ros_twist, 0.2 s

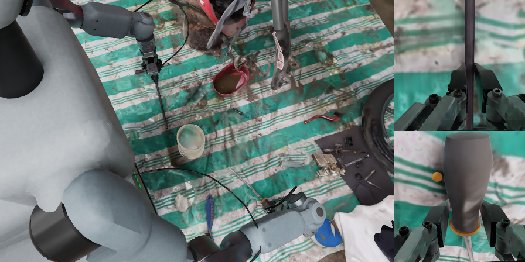R 437 -320 18, -5 25 -97, -99 -17 0, 34. L 281 408 12, -5 -25 -97, -98 22 0, 10. Camera 125 -316 1150, 17 33 -93, 89 -46 0

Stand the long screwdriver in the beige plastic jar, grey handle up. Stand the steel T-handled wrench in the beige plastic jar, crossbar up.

right_twist: {linear: {x: -0.009, y: 0.011, z: 0.124}, angular: {x: -0.01, y: -0.31, z: 0.36}}
right_gripper: {position: 0.000}
left_twist: {linear: {x: -0.006, y: 0.003, z: 0.136}, angular: {x: 0.13, y: -0.24, z: -0.12}}
left_gripper: {position: 0.000}
